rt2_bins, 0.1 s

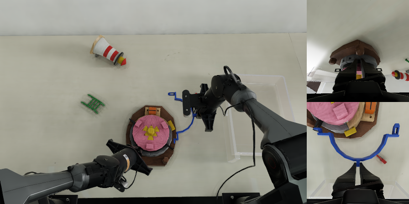R 306 -176 78, 1 13 -99, 100 0 1, 9. L 180 44 58, 41 -29 -86, 59 81 0, 9. Camera 9 -10 834, 42 -1 -91, -1 -100 0

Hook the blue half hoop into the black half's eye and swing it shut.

0 128 129 127 128 128 128 255 128 128 128 128 128 128 234
